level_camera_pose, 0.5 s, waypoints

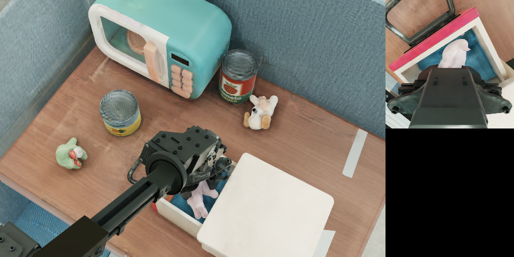R 8 688 237, 1 100 1, 92 -1 39, 33. Camera 765, 0 90 44, 100 0 0
R502672309501600501592499539033

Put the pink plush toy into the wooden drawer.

R502675309499600500592501539048
